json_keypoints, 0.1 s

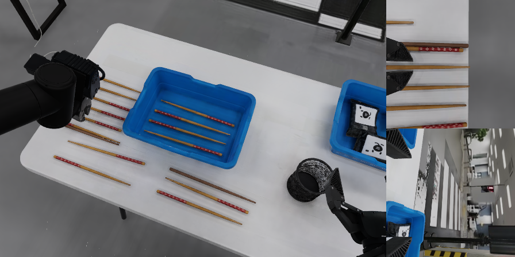R 495 -180 212, 93 35 -9, 34 -94 -4, 107. L 435 523 35, -2 26 -96, 100 5 0, 17. Camera 136 43 835, 42 18 -89, 40 -92 0
{"right": {"points": [383.2, -221.0, 223.3, 473.5, -120.1, 214.7, 517.0, -238.9, 210.2]}, "left": {"points": [436.7, 491.3, 150.7, 453.1, 523.6, 34.9, 416.4, 521.8, 35.0]}}

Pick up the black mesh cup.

{"right": {"points": [367.6, -228.8, 196.7, 439.3, -116.8, 169.6, 500.5, -227.6, 169.2]}, "left": {"points": [437.8, 479.6, 194.1, 455.2, 512.0, 78.3, 418.3, 510.2, 78.2]}}
